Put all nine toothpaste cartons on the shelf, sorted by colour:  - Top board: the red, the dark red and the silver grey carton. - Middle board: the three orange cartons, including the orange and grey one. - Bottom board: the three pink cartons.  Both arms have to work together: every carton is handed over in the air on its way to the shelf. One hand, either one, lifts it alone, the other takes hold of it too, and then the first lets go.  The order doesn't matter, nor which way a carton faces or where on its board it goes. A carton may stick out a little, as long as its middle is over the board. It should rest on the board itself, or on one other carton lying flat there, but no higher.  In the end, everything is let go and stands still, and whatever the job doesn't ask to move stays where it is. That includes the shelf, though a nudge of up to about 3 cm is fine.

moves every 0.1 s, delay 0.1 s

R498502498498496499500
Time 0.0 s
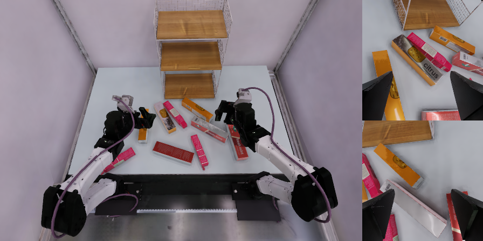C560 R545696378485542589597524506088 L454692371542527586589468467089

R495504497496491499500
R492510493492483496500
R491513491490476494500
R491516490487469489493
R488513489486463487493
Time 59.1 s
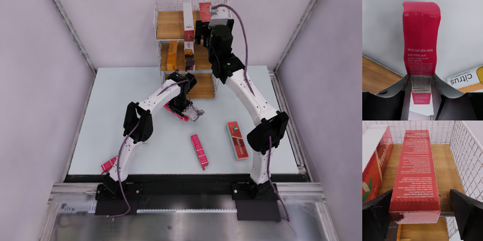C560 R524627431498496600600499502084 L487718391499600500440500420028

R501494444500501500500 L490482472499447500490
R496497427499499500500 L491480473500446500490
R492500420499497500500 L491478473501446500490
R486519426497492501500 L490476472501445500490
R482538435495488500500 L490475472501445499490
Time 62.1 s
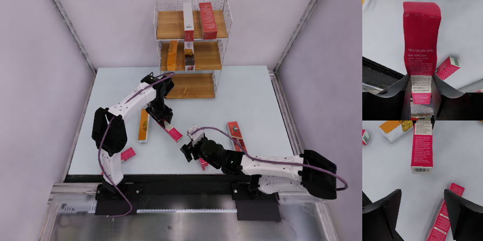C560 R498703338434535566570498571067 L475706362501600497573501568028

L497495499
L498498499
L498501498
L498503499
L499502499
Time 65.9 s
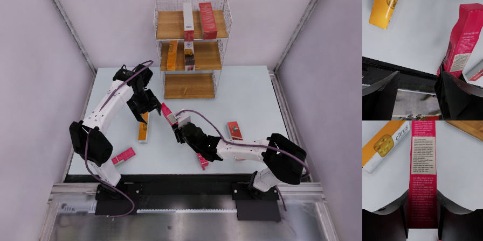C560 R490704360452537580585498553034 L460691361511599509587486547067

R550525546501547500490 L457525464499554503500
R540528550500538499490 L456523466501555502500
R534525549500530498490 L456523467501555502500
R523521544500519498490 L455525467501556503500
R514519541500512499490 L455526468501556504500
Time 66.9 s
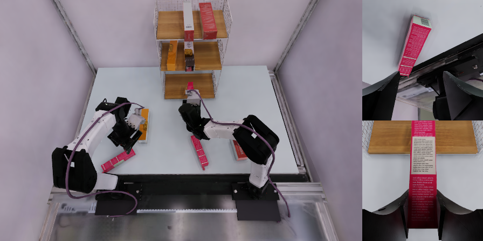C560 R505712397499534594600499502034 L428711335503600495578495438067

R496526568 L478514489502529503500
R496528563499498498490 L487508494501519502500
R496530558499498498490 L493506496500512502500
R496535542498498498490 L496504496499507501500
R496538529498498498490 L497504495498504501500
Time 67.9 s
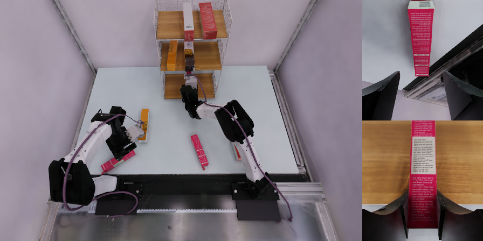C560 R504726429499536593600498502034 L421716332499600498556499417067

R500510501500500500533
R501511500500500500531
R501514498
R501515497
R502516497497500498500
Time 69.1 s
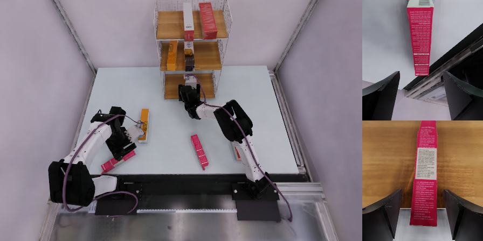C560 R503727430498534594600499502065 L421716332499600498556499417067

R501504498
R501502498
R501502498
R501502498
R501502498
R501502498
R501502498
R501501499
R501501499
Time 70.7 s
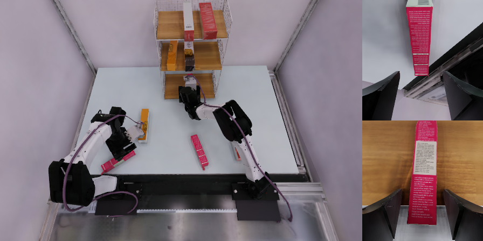C560 R504729429499535593600498502065 L421717331499600497556498417067

R500466460 L501537506
R499452445501500500500 L502538509504500499500
R491437436503498502500 L502534513506500499500
R486435428506491504500 L502525517507500499500
R485442424508486505500 L503520517507500499500
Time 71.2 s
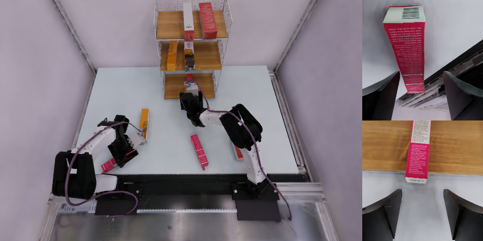C560 R506722411497539592600494506065 L421730328499600492556494417067

R486460420508480505500 L502513515506500499489
R483470420508475505500 L502508512506500499489
R479473420509471506500 L502502511505500499460
R475468421510469508500 L502499509504500499460
R473465421511468510500 L502498508504500499460
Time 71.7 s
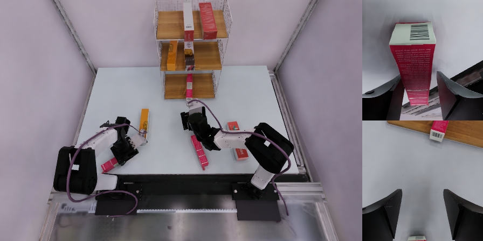C560 R505714377472537589595495532065 L421734330499600495556496417038

R473465420511468510500 L501497507503500499472
R475469426509471509500 L502488507503500499473
R478473433508474508500 L502479507503500499473
R482477452506481507500 L504459508503497499490
R487483465504486506500 L506442511504495499490
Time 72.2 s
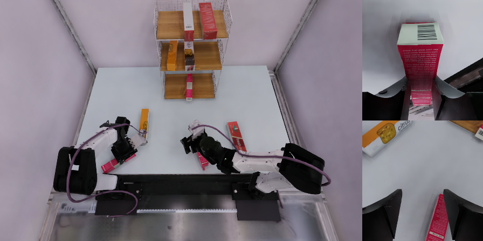C560 R499706347439527574577497564065 L421733330499600494556495417028

R491487481503492505500 L518441517504484499490
R494490490502495504500 L528449516502473500490
R494490494502497504500 L541466517499462500490
R494489496502497504500 L548477519498454499490
R494489496503498504500 L552483523500448499490
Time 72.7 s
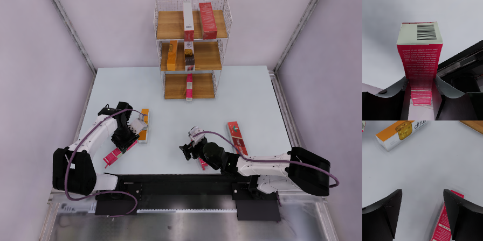C560 R498705342433526570572498570065 L428716337499600497573498432028

R494488497503498504500 L554483527502444499490
R495489497502498504500 L556482529503443499490
R497491499502499503500 L557481531503443499490
R498494500 L557482530503443499490
R499498500 L558482529502444499490
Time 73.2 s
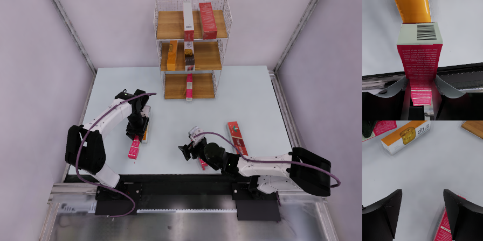C560 R496703341431522569570499571065 L445712348500600496599500486028

L558482528502444499490
L558481529502444499490
R500502499 L553482526502448499490
R500502499 L549482524502452499490
R500502500 L538485517501462499490
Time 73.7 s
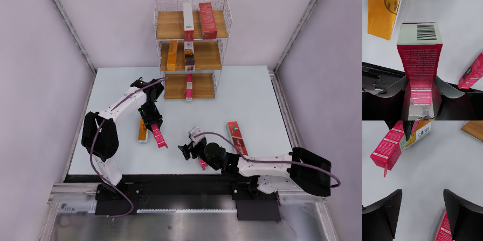C560 R496702341431521569570499571065 L464709359500600498589501545028

R500502500 L530487512501471499490
R501502501 L519489505501482499490
R501502501 L513490502501489499490
L510490501502494498490
R501502501 L509490502502497498490
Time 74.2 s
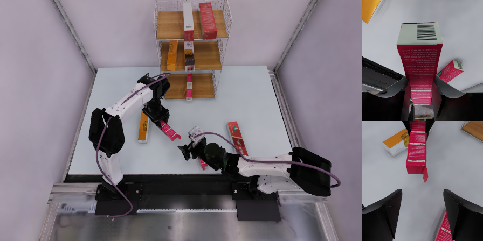C560 R496702341430521569570499571065 L471707362500600497572502569028

R500502500 L509490502502499498490
L509490502502500498490
L508491502502500498490
R501502501 L506495500
L502498499
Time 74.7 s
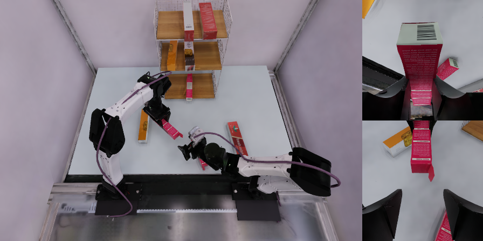C560 R496702341430521569570499571065 L473705363501600499571500570028

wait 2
R500502499
hold
R492502506
R485501513500499501500
R468499528
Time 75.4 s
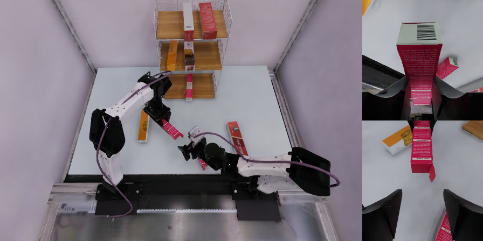C560 R496704340431523568570498572065 L473705362501600498571500570028

R453486544502499506500
R451473546504500509500
R458470539505499510500
R474472523504499509491
R483475515504499507491
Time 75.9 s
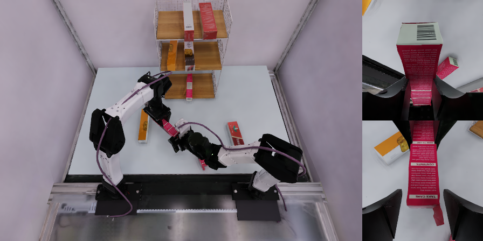C560 R483708352431526568570498572064 L473705362501600498571500570028

R491479510503500506460
R494480507503501505460
R495481507503501505460
R495481506503500505468
R495481505503500506468
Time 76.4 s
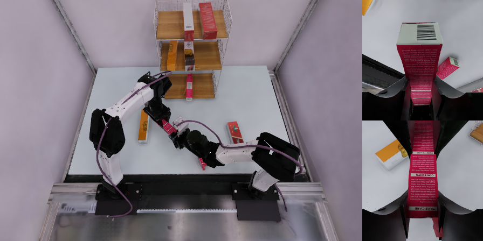C560 R482707353431525567569498572034 L473705362501600498571501570028

R495481504503500506468
R496481505503500506490 L501499502501500499540
R496481504503500506490 L501499502501500499540
R496481504503500506490 L501498502501500499538
R496481505503501506490 L500498501
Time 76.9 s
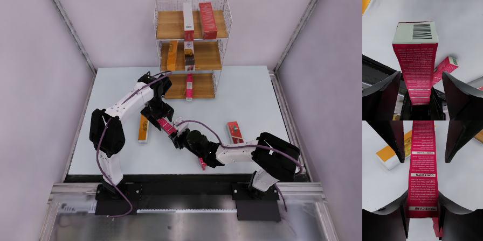C560 R482707353430526567569498572034 L474705362502600498571500570065

R496482505503501506490 L497491502502500500500
R496482505503501505490 L496485503504500499500
R497483505503501505490 L491468506508500497500
R498485505502501504490 L486453508511500495500
R507487508502506503490 L482447506512502495500
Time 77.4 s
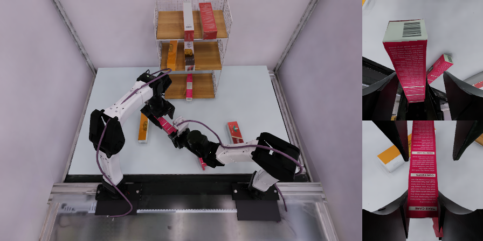C560 R481706354430524567569499572034 L475701365505600503571495570068

R515490511502510503490 L479448504512504495500
R536497519501520501490 L476477494506511498500
R556505525500529500490 L476505487500517501500
R578516531498539498490 L469534487495527505500
R593525533497546497490 L464552491492535507500
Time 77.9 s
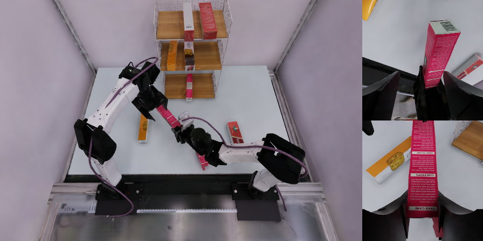C560 R489700360441517579580500560034 L468688365511598514576482563068

R594529540496546497490 L457560508493542508500
R592531544496545497490 L452562522494546508500
R574531546496535497490 L454561531494545508500
R555534544495526496490 L456558533494543509500
R531536540494515495490 L466543525496535507500
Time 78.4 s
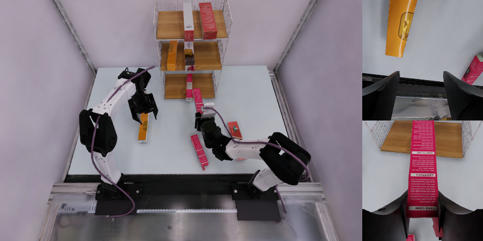C560 R518704379486517598599501514034 L453707370507600501596493527068

R515527539496509497490 L474527522499528505500
R504519540498504499490 L483512515501518503500
R499518541 L488506510501511503500
R497523547497499498490 L492506504500506502500
R497526552496498497490 L492507502499503503500
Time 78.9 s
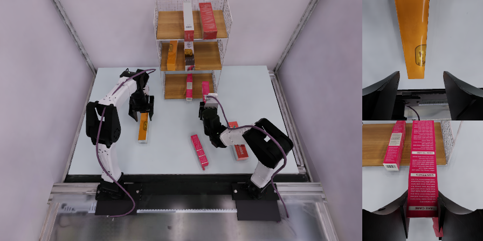C560 R525709397499518598600501501034 L447715377504600498600496501068

R497530559496497496490 L493507501499502503500
R497532563496497496490 L493507500498501503500
R496534560496496496490 L494507500
R496536556495496496490 L495505500
R496541539494497496490 L497502500
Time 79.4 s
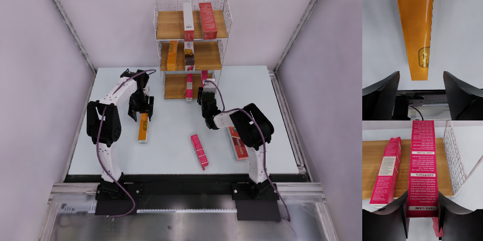C560 R525714423500517599600502499034 L445716377502600497600498499068

R496545527493497496490
R497547511492497496490
R498546504492497496490
R499537501494498496490
R500529502495499497490
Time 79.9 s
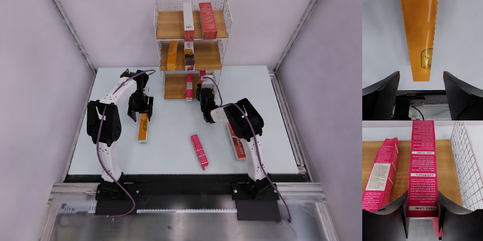C560 R524723433499519598600501501034 L444717377501600497600499499068

R499520500496499497526
R499515497497499498526
R500515496497499497525
R501519494495500497500
R501522494494500496500
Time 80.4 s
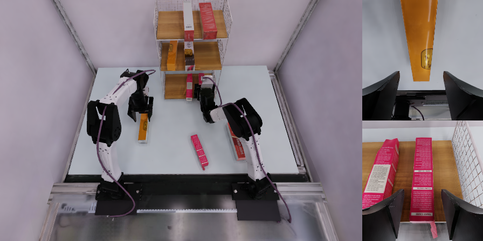C560 R523722434498517599600502502058 L444717377501600497600499499068

R501523493493500496500
R501523493493500496500
R501523493493500496500
R501523493493500496500
R501522494494500496500
R501520494494500497500
R501517495496500498500
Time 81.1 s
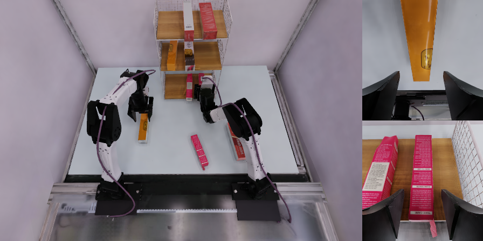C560 R523724434498519598600500502058 L444717377501600497600499499068

R501511496497500499500
R500504497
R500501498
hold
hold
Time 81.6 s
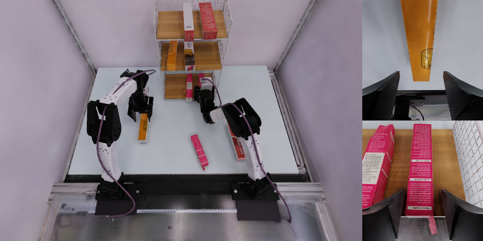C560 R524728433499522598600499502058 L444717377501600497600499499068

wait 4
R500498500
R500498500
R500498501
R500497501
R500497501
R500492494 L500506500
R500487488 L499512501
R501474471 L499526500
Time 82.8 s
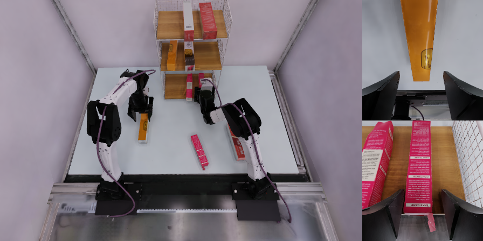C560 R524729432499522597600498501058 L445717377501600497600499499068

R500460457 L498537500
R494446441501498500500 L499541500
R489433434504496502500 L499539503
R481441427506489503500 L500535504
R475456421506482502500 L499533503
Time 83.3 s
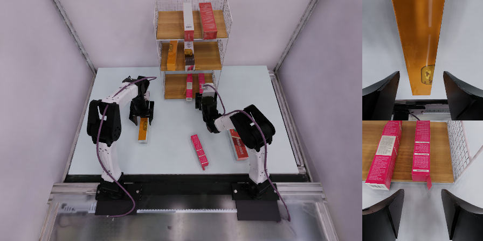C560 R524716412495523597600497505058 L444726377501600498600499499068

R471474419505477502505 L499528500498500500492
R466481418506473501505 L498524498497500500492
R462477419508471503506 L498518497497500501460
R459472419509470505500 L498515497496500501460
R459470419509470506505 L498513496496500501460
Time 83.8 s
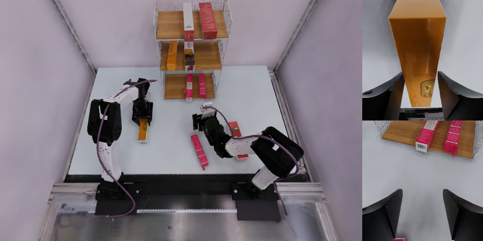C560 R514709377468519593594498533064 L445730378502600501600498499043

R460472418509470506500 L498512495495500501466
R465476424508473505500 L498505495495500501466
R469481430506475504500 L498497495495500501466
R477485449505482503500 L500481496496499501490
R484489464504487502500 L501464496496498501490
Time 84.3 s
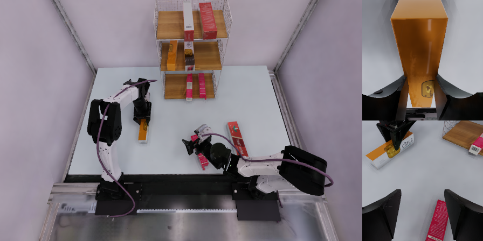C560 R501701345435508576576500565068 L444729378501600501600499499035

R493495482502494500500 L512456491496490500490
R498497493502497500500 L521453484495483500490
R500496498 L535460472492472499490
R500497499 L549465464491465498490
R499496499 L559470460490458497490
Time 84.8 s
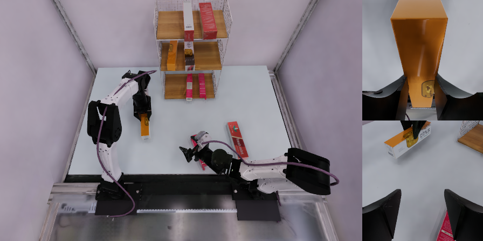C560 R498700339429507571571500571068 L449717377501600499599499515035

R499495499 L562473459490454496490
R499496499 L556474464491455496490
R499496499 L550476469492458497490
R499497499 L537482475493467498490
L527487480493475498490
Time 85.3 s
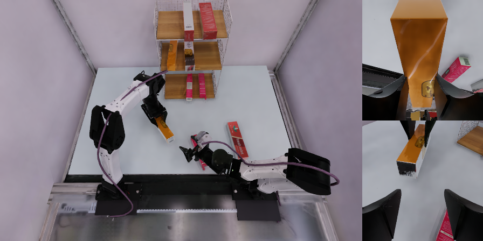C560 R498699339429506571571499571068 L470708365508600494583497556035

L516493486495484499490
L509495490495490499490
L505496491496494500490
L504497490496497500490
L503497490497498500490
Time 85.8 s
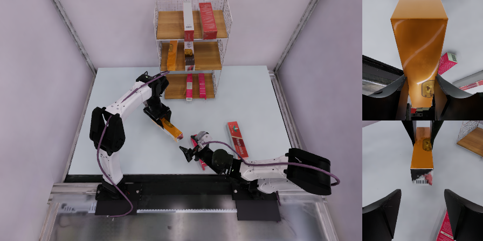C560 R498699339429505570570499571068 L474706363510599493572498569035

L503497490497499500490
L503497491497500500490
L502499493
L501500496
hold
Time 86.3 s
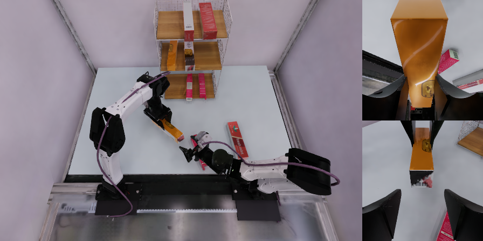C560 R498699339429505570570499571068 L475706361510599491571499570035

hold
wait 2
R493504505499500499500
R487507509498500498500
R472510523498500498500
R459507536
